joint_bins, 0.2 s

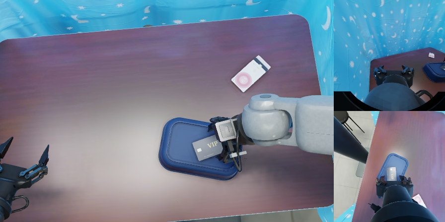R joints 41 35 -106 124 39 -36 -29, 291 -128 116, -3 24 -97, 98 21 2, 72. L joints 115 -69 -72 -137 -23 32 31, 308 325 235, 81 -23 -55, -28 -96 -2, 89. Camera 152 7 1222, 21 -1 -98, -7 -100 0

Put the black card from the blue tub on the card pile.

127 135 127 125 131 129 129 206 128 128 128 128 128 128 128 255
